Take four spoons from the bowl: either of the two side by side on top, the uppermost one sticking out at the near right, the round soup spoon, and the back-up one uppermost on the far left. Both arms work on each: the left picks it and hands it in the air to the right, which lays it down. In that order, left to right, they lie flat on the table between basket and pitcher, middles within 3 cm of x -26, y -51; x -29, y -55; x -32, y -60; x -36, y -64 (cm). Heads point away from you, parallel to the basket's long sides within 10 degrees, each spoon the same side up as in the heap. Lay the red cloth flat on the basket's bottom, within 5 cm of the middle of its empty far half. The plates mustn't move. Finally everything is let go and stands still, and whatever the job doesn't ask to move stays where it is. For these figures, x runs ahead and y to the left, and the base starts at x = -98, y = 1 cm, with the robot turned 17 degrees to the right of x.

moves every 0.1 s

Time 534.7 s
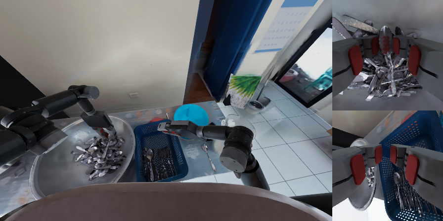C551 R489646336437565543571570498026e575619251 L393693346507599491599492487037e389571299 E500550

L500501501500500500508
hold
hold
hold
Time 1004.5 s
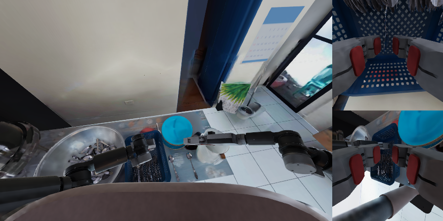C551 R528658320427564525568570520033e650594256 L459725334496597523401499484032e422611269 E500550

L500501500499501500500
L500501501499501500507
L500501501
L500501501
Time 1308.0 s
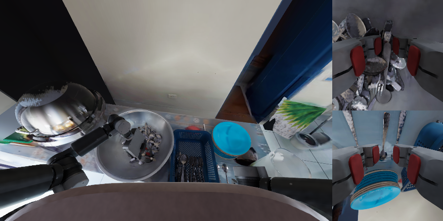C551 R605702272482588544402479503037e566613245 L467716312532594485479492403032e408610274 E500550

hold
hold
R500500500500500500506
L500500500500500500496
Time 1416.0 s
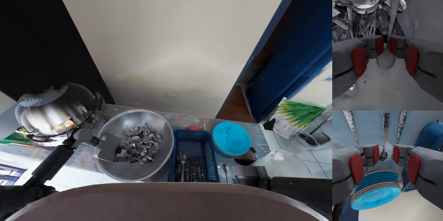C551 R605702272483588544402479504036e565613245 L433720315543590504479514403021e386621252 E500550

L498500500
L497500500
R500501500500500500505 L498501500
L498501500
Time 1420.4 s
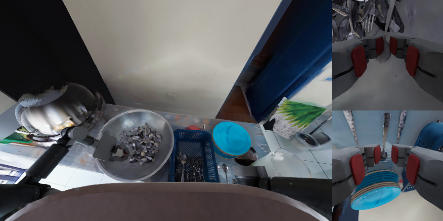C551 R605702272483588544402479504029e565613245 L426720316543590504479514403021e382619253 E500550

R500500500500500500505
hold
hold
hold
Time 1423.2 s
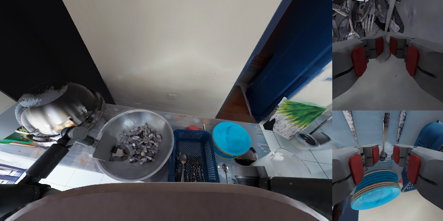C551 R605702272483588544402479503036e565613245 L426720316543590504479514403021e382619253 E500550

hold
hold
R500501500500500500505
hold
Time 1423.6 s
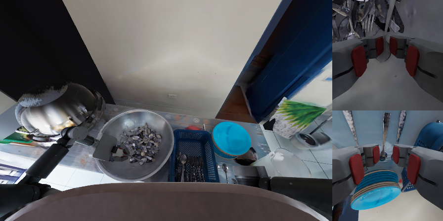C551 R605702272483588544402479503033e565613245 L426720316543590504479514403021e382619253 E500550

hold
R500500500500500500505
hold
L500495500
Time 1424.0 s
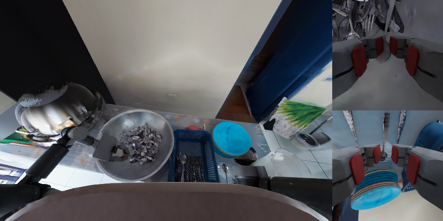C551 R605702272483588544402479503033e565613245 L426719316543590503479514403021e382620252 E500550

L501489500
L503488499503500502540
L504488498505500504540
L508489494507500506516
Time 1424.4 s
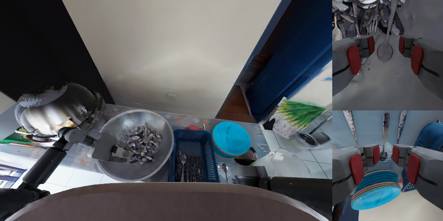C551 R605702272483588544402479503034e565613245 L426714316540591507479517404062e383621249 E500550

L510489495509500507500
L514490493509500507505
L513490493510500508500
R500500500500500500506 L514489492510500508500
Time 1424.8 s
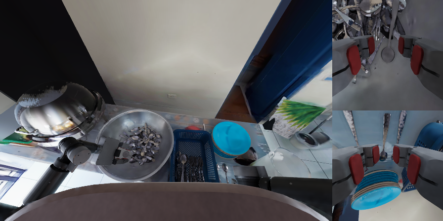C551 R605702272483588544402479503035e565613245 L431709314527593523476530407062e390626234 E500550

L514490491510500508500
L510495494506501504500
R500501500500500500506 L505500495
hold
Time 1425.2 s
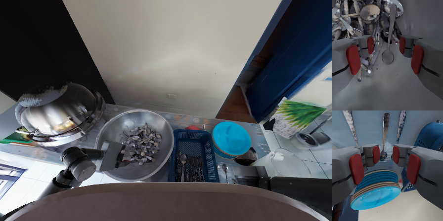C551 R605702272483588544402479503032e565613245 L434707311523593529474534410064e395628227 E500550

hold
R500500500500500500506
L500500501500500500506
hold
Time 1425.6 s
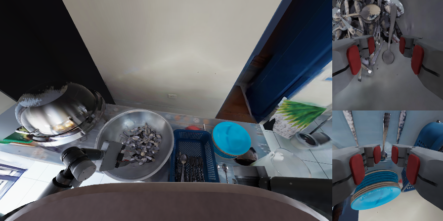C551 R605702272483588544402479503033e565613245 L434707312523593529474534410060e395628227 E500550

hold
L500501500500500500507
hold
hold
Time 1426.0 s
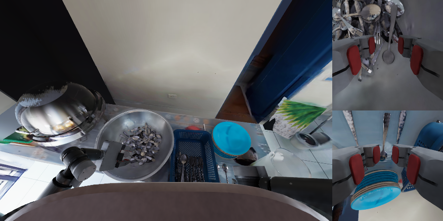C551 R605702272483588544402479503035e565613245 L434707312523593529474534410062e395628227 E500550

L500500500500500500507
hold
hold
L500501500500500500505
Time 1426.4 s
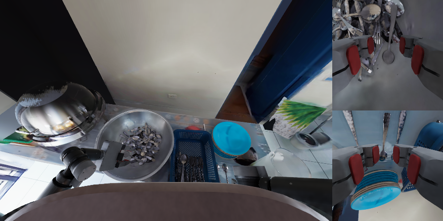C551 R605702272483588544402479503036e565613245 L434707312523593529474534410061e395628227 E500550

L500501500
hold
R500500500500500500507
hold
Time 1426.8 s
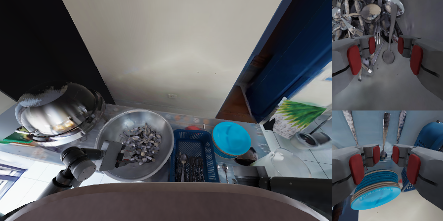C551 R605702272482588544402479503031e565613245 L434707312523593529474534410061e394628227 E500550

L500500500500500500505
R500501500500500500507
hold
L500500500500500500507
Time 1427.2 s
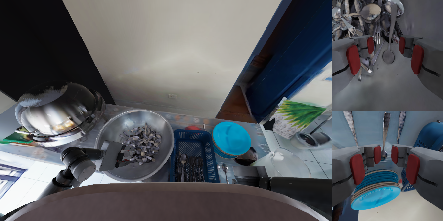C551 R605702272483588544402479503029e565613245 L434707312523593529474534410065e394628227 E500550

R500500500500500500506
hold
L500501500500500500507
R500501500500500500505
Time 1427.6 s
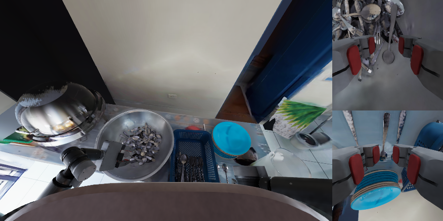C551 R605702272483588544402479503036e565613245 L434707312523593529474534410060e395628227 E500550

hold
L500500500500500500505
hold
R500500500500500500505
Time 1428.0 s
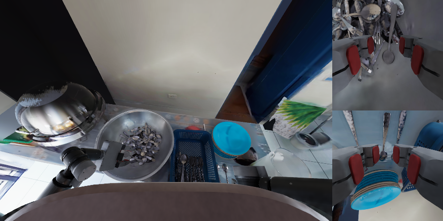C551 R605702272483588544402479503036e565613245 L434707312523593529474534410064e394628227 E500550

hold
hold
R500500500500500500505 L500500500500500500506
hold
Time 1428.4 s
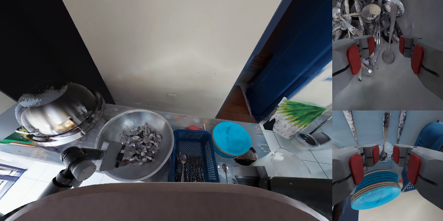C551 R605702272483588544402479503034e565613245 L434707312523593529474534410060e394628227 E500550

hold
L500500500500500500507
R500501500500500500505
hold
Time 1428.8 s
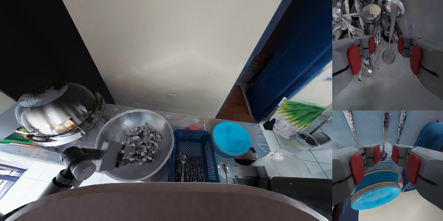C551 R605702272483588544402479503031e565613245 L434707312523593529474535410061e395628227 E500550

L500501499500500500507
R500500500500500500506
hold
L500500500500500500506
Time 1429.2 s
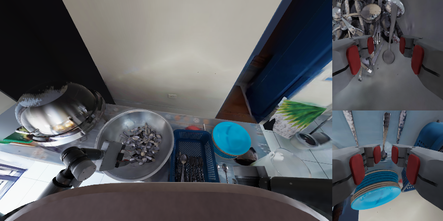C551 R605702272483588544402479503030e565613245 L434707312523593529474535410065e395628227 E500550

hold
hold
hold
hold
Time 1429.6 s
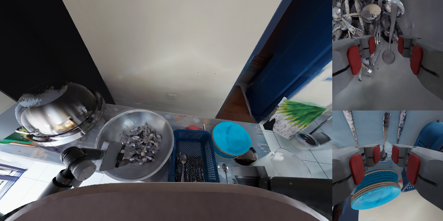C551 R605702272483588544402479503034e565613245 L434707312523593529474535410061e395628227 E500550

R500500500500500500505
hold
hold
R500501500500500500505 L500500500500500500506
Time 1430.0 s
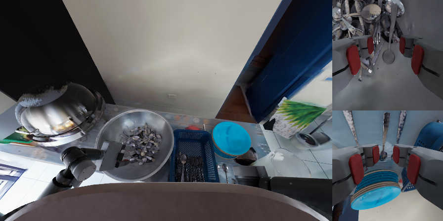C551 R605702272483588544402479503036e565613245 L434707312523593529474535410064e395628227 E500550

hold
hold
R499500500500500500507 L500501500500500500508
L500501500
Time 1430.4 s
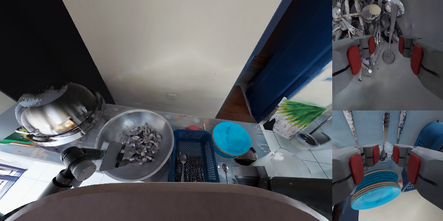C551 R605702272483588544402479504033e565613245 L434707312523593529474535410061e395628227 E500550

L499500500
R500500500500500500505 L500500500500500500505
R500500500
hold
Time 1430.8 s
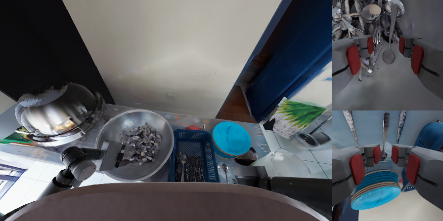C551 R605702272483588544402479504032e565613245 L434707312523593529474535410064e394628227 E500550

hold
hold
L500500500500500500505
hold
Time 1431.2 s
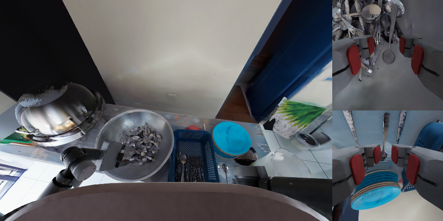C551 R605702272483588544402479504033e565613245 L434707312523593529474535410061e394628227 E500550

R500501500500500500506
L499501500500499500505
hold
R500500500500500500506
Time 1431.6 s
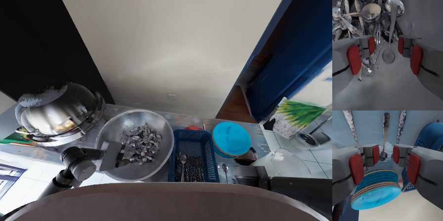C551 R605702272483588544402479504036e565613245 L434707312523593529474535410059e395628227 E500550

L500500500500500500505
hold
hold
L500500500500500500506
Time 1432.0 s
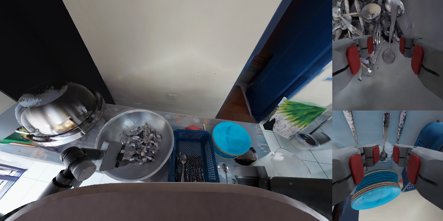C551 R605702272483588544402479504033e565613245 L434707312523593529474535410064e395628227 E500550

hold
hold
R501500500500500500505 L499503502495501502482
R500500500 L498505504490502503474
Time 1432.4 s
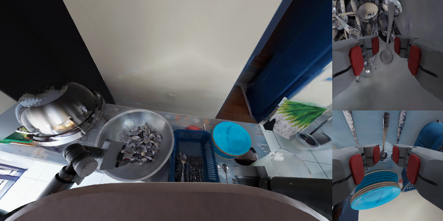C551 R605702272483588544402479504031e565613245 L434708312521595523472529408032e395627232 E500550

L499500507494501502500
R500501500500500500507 L499500506495500502511
L499503504493501503500
L499502505493501502500
